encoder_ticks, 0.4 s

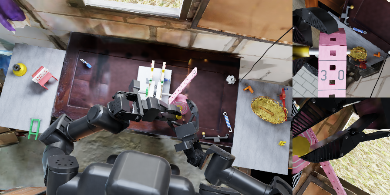R joints -3 -72 54 -145 -11 6 -43, 359 -98 308, 88 47 5, 39 -79 47, 81. L joints -23 28 -38 -139 160 -13 69, 301 -103 340, 5 -89 -45, 56 -35 75, 19. Camera 148 -8 1376, 19 3 -98, 16 -99 0
2019,1226,2661,400,1927,2118,1559,81,1783,2369,1613,462,3873,1895,2828,19

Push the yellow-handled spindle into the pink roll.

2019,1226,2662,399,1927,2117,1559,39,1787,2367,1615,461,3866,1892,2830,40
